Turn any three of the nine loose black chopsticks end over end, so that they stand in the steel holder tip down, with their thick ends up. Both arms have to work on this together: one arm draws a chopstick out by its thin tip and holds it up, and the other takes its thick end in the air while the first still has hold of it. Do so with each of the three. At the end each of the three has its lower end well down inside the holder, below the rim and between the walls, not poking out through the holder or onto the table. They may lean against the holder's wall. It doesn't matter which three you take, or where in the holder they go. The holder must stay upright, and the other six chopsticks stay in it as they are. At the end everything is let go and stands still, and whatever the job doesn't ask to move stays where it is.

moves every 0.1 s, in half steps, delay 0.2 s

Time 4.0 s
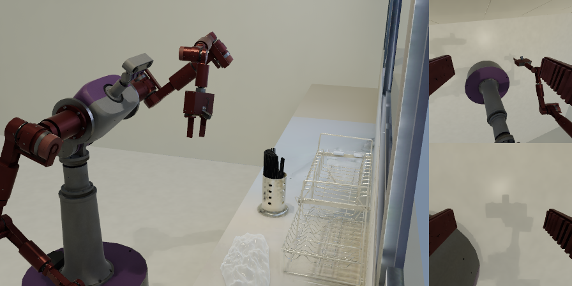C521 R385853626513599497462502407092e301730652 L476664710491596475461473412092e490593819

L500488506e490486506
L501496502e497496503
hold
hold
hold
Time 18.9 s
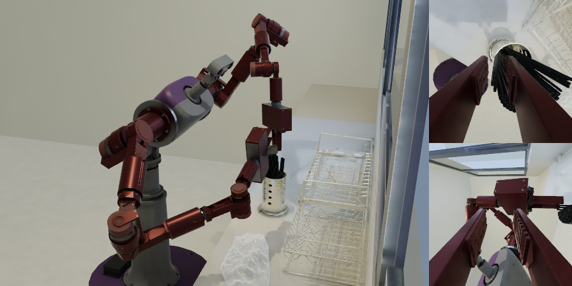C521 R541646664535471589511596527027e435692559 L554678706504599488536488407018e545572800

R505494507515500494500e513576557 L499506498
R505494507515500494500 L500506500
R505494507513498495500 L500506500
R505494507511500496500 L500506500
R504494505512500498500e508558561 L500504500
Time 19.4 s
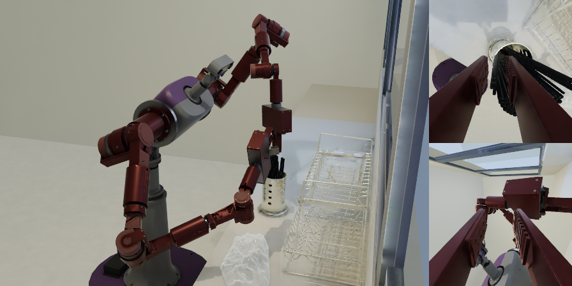C521 R543645666533457584516590540027e438709572 L554679706504599488536487407018e545573800

R501498504507500497500e506556560
R503496501507502495500 L500502500
R504496505507500497500 L500504500
R504496505507500497500e508540555 L500504500
R501498504506500498500e506544562
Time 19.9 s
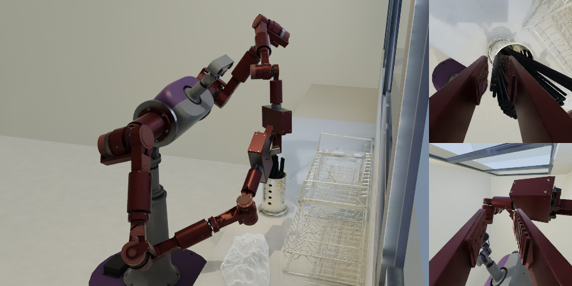C521 R543644667532450581518587546027e440718582 L554680706504599488536487407018e546573800

R501498502506500498500 L502502499
R503498503507500497500 L500502500
R503496503507500497500e508526548 L500502500
R501496504506500498500e507528551
R503498503506500498500
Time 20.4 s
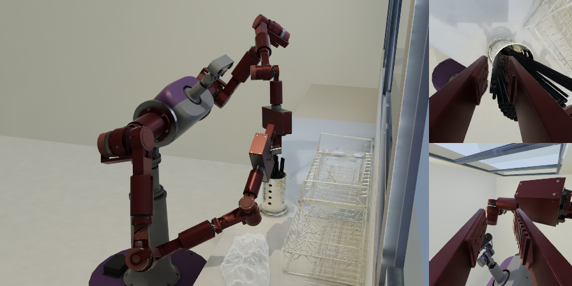C521 R544643668530444577521583552027e442726594 L554680706504599488536487407018e546573799

R503496501507500497500
R501496502506500498500
R501498504506500498500e504518544
R503498503507500497500e507520551
R503498501
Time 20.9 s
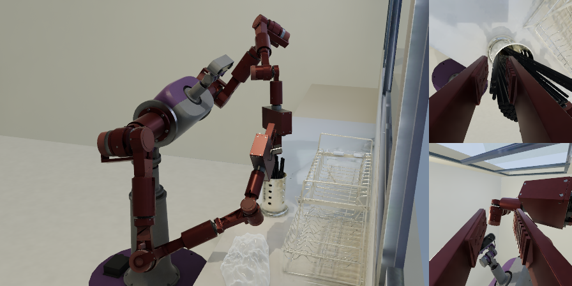C521 R544642669529440574522580556027e443730602 L554680706504599488536487407018e546573799

R501498502
R501498502502500499500
Re502508523
Re501506519
hold
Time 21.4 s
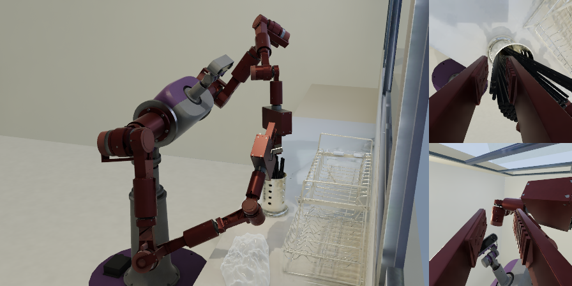C521 R545641670528437572523577559027e444733608 L554680706504599488536487407018e546573799

hold
L500500500501500502495
L500500500500500500495
L500500500500500500495
L500500500500500500495
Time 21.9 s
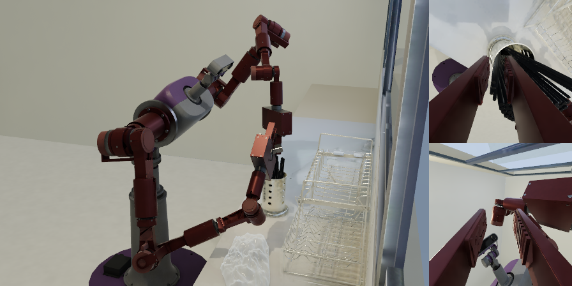C521 R545641670528436572523577560027e444733610 L554681706504599488536488407015e546573799

L499500498500500500495
L500500500500500500495
L498502501500500500495
hold
hold
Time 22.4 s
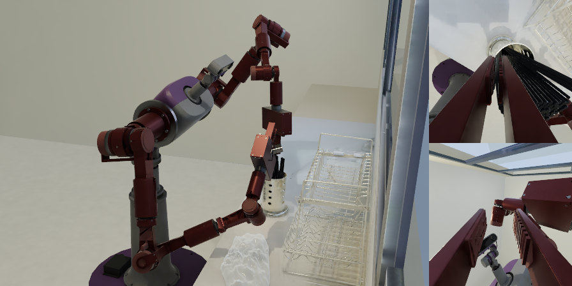C521 R545641670528436572523577559027e444733610 L554681706504599488536488407003e546573799

hold
hold
L500500500500500500508
hold
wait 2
L500486500
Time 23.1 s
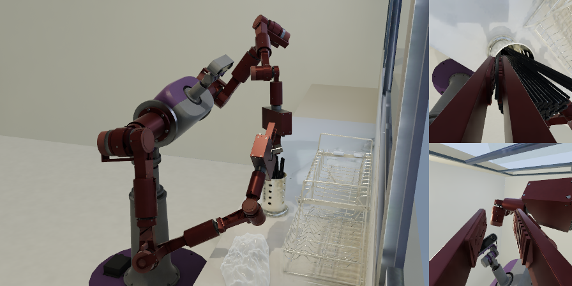C521 R545641670528436572523577559027e444733610 L554681706504599488536488407003e546573799

L500472500
L497442503
L496418506
L498406507
L497404510
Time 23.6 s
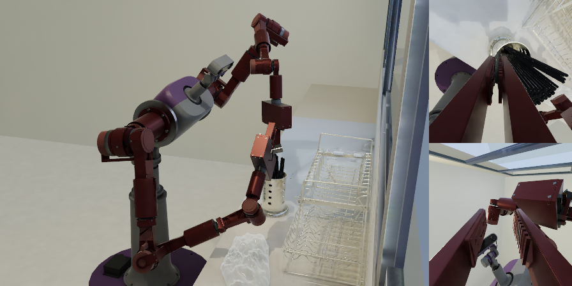C521 R545641670528436572523577559027e444733610 L553672706504599489536488407003e545572801

L498426505e501500519
L500446504e511506513
L499472503
L500494500
hold
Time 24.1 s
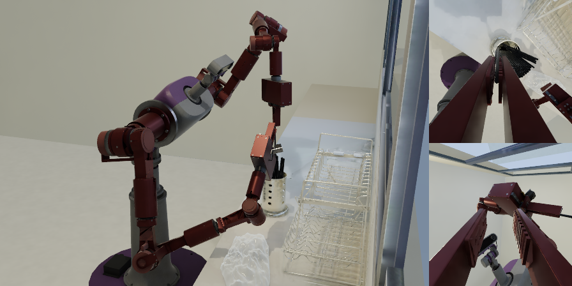C521 R545641670528436572523577559027e444733610 L553652708504599488536488407004e543570806

hold
L499486503
L500470504
L498440507
L497414510e497498508
L497400510e497498503
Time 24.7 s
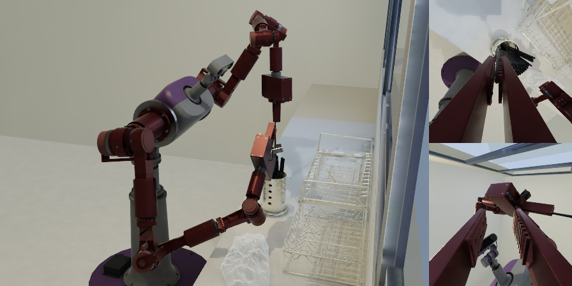C521 R545641670528436572523577559027e444733610 L552646709504599489536488407004e542569807

L497396510
L499408509496504500500
L501422508492508501500
L508446503483514500500e527516532
L511468500477520500500e543528550
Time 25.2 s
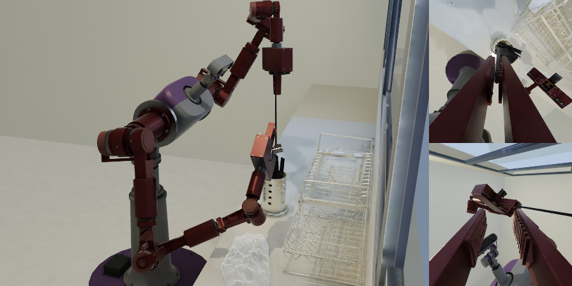C521 R545641670528436572523577559027e444733610 L552622711504599487534486407004e540568809

L511478502475524501500
L513482501474524499500
L513482501474522499500
L513482501475522501500
L513482501475524501500
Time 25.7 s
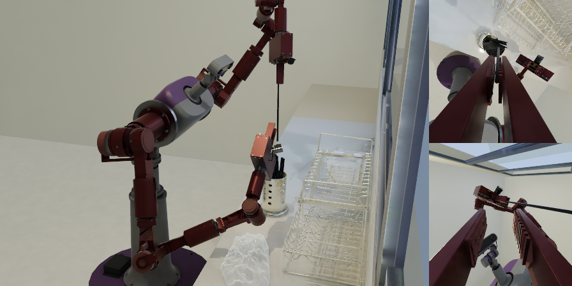C521 R545641670528436572523577559027e444733610 L555614711499594465514465407004e548574822

L513484501472524500500
L516482502472522500500
L513482501475522501500
L513484501475524501500
L513484501475524501500e538560526
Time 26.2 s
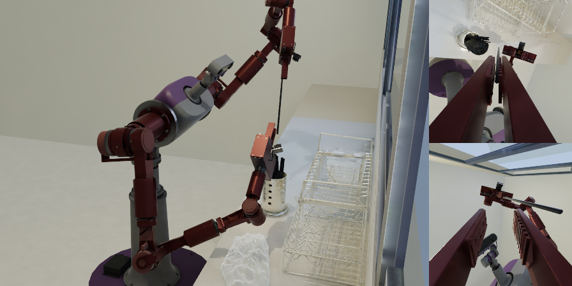C521 R545641670528436572523577559027e444733610 L558609711489582444494443418004e558585835

L513484501475522501500
L513484501475522501500
L509488501483514500500
L504494500490508502500
L503496501494504502500
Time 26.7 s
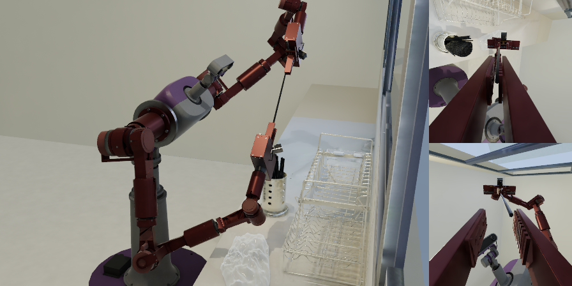C521 R545641670528436572523577559027e444733610 L561604712475568431478426436004e566599841

Le507512497
hold
hold
hold
hold
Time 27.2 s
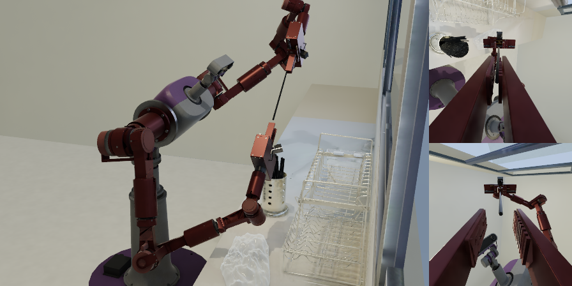C521 R545641670528436572523577559027e445733611 L562603712473564429477423440004e568602841

R502496506
R504492509
R505484519
R508478527
R509474529
R509474529
